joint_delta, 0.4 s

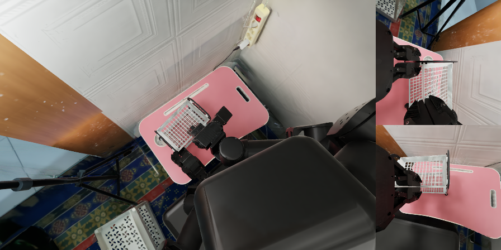R joints 2 -17 50 -100 -104 -44 -63, 299 -84 171, 27 3 -96, -96 -11 -27, 2. L joints -5 9 -72 -58 45 -23 53, 296 22 108, 76 7 -65, 10 -100 0, 5. Camera 173 48 1153, 18 -14 -97, -65 -76 -1

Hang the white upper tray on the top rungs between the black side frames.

R500500501502502499497516 L499501496500502498502521
